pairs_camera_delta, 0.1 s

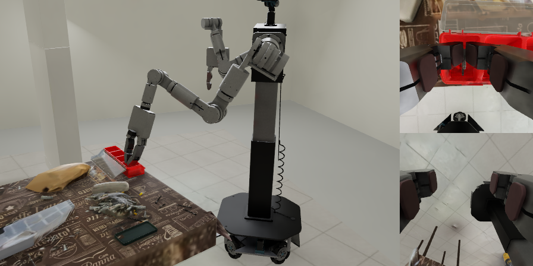R 123 -313 2787, 0 95 33, 97 7 -21, 101. L -346 152 1944, -29 95 14, -56 -28 78, 16. Base. Head 53 44. Camera 864, 0 -94 -34

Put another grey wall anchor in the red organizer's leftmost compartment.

R: position x=+0 y=+0 z=+0 rotation rx=+0.0 ry=+0.1 rz=+0.1 | L: position x=+0 y=+1 z=+1 grip=+7 | base forward=+0 left=+0 turn_left=+0.0 | head pan=-0.1 tilt=+0.0
